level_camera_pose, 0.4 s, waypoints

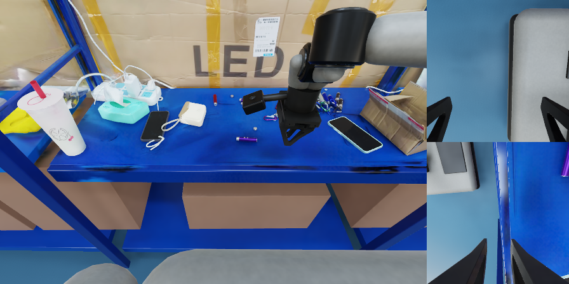R 164 336 342, 0 100 -1, 11 1 99, 23. L -228 834 11, 1 96 28, 100 -1 -1, 89. Base. Camera 459, -1 71 70, 100 1 0
R541584335500600499511501599023 L443709253501596528600499499089 B500500500

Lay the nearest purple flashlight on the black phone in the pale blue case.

R541584335500600499512501599023 L443709253501596527600499499089 B518506501
